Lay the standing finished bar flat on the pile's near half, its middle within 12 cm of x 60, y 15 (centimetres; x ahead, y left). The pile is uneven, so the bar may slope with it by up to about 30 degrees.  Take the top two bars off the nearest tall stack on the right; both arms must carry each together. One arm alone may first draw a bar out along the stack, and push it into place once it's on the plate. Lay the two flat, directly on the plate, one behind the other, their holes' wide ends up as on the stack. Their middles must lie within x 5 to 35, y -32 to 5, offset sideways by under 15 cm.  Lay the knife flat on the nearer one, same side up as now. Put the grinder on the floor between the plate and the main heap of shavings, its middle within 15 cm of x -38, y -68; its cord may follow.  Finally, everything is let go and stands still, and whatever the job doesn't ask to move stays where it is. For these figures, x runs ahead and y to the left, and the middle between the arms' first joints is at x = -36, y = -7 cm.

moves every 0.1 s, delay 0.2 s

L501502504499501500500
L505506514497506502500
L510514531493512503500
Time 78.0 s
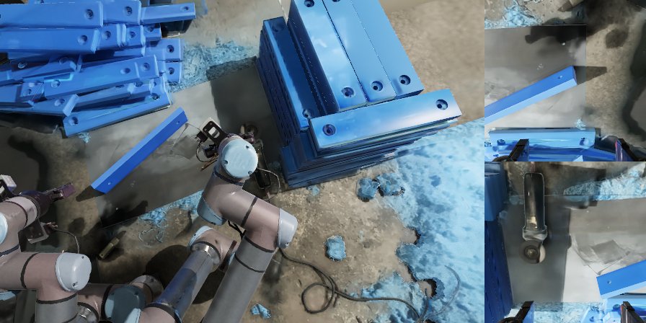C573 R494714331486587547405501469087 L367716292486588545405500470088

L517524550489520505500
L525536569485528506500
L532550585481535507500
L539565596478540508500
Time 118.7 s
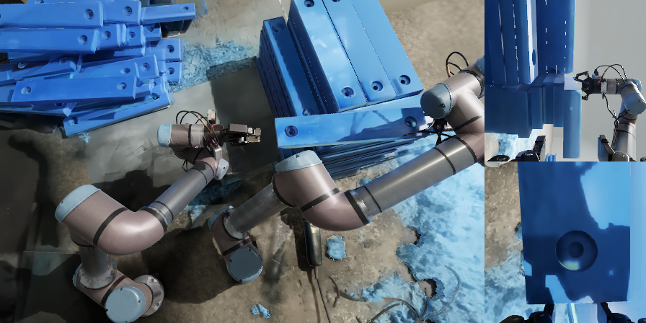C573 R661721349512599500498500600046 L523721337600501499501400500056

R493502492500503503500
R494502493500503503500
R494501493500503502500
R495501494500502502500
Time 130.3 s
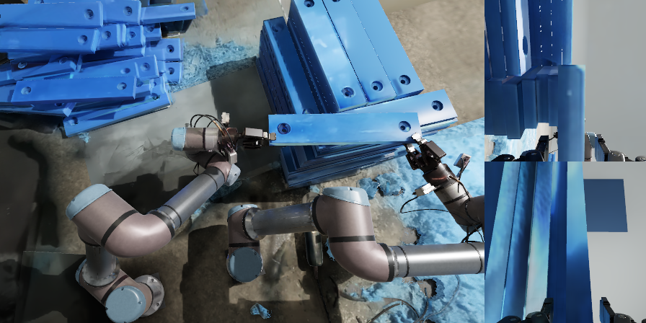C573 R643720337453500588501400500051 L535720333600500498500400499050

R498499503 L505501500
R498499503 L505501500
R498498503 L505500501
R498498503 L505500501
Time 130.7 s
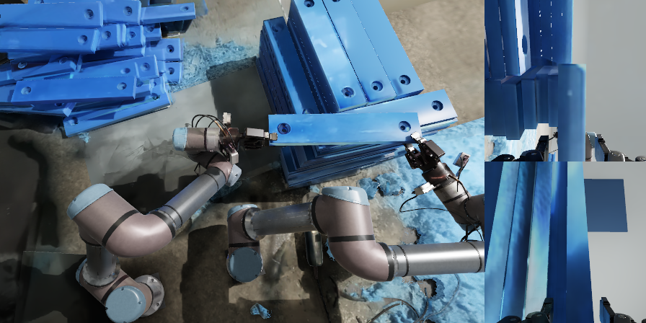C573 R642720338453500588501400500051 L536720333600500498500400499050

R498498503 L505500501
R498499503 L505501500
R498499503 L504501500
R498499502 L503501500
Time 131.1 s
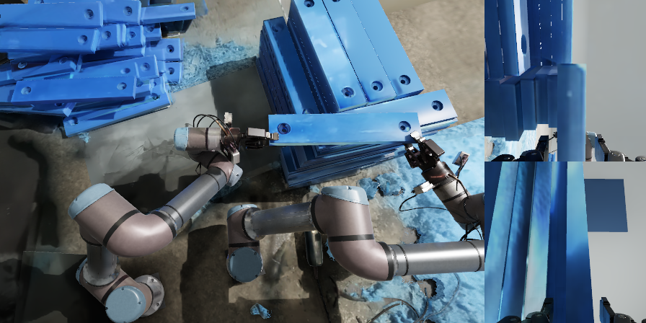C573 R642720338453500588501400500051 L537720333600500498500400499050

R499499501
R499499501500500500460 L501501500500500500460
R499499500500500500460 L501501500500500500460
R499499500500500500460 L500501500500500500460
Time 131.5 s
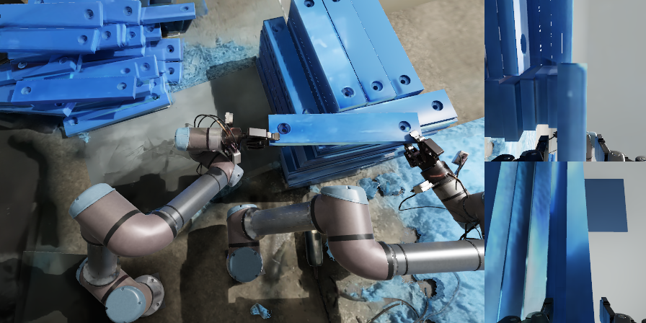C573 R642720339453500588501400500051 L537720333600500498500400499050

hold
R500499500500500500460 L500500500500500500461
R500500500500500500475 L500499500500500500474
R500500500500500500474 L500499500500500500474
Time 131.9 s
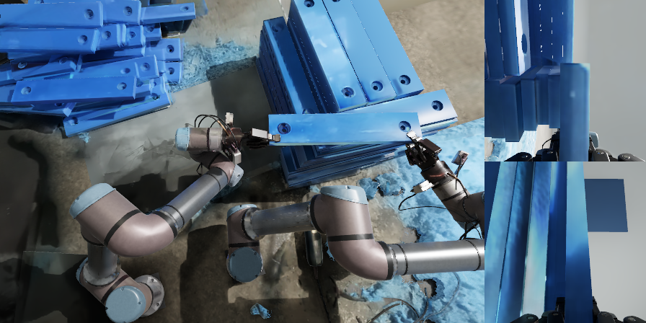C573 R642720339453500588500400500026 L538720333600500498500400499026

R500500500500500500474 L500499500500500500474
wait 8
R499495499497500500490 L498494499497499500490
R497489498495500500490 L497488498494499500490
R496483497492500500490 L495481497491499500490
R495479496489500499490 L494477495488499500490
